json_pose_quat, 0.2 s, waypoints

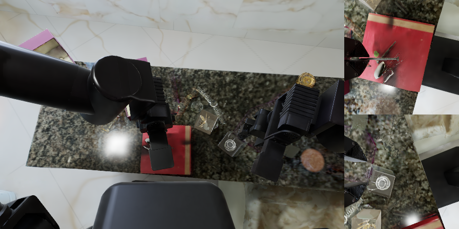R 277 -234 107, 0 0 -100, 34 94 0, 37. L 285 40 89, -1 1 -100, -25 97 1, 4. Camera 143 -13 742, 29 2 -96, 7 -100 0
{"right": {"position": [0.277, -0.234, 0.107], "rotation": [0.003, -0.174, -0.985, -0.002], "gripper": 0.037}, "left": {"position": [0.285, 0.040, 0.089], "rotation": [0.002, 0.128, -0.992, -0.003], "gripper": 0.004}}

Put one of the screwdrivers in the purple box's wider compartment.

{"right": {"position": [0.277, -0.233, 0.107]}, "left": {"position": [0.285, 0.038, 0.094], "rotation": [0.000, 0.127, -0.992, 0.000], "gripper": 0.000}}
